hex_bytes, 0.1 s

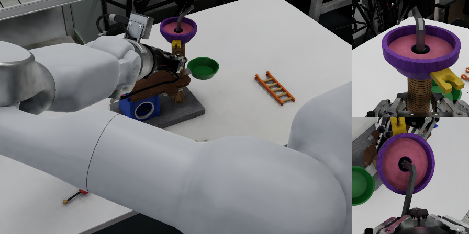R 12 583 1021, -41 90 10, -88 -43 21, 0. L 7 670 960, 42 49 76, 88 0 -48, 30. Camera 807, 0 66 75, 100 0 0

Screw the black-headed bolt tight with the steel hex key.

81E7A37CF800800800FFF800800800800800800FFF
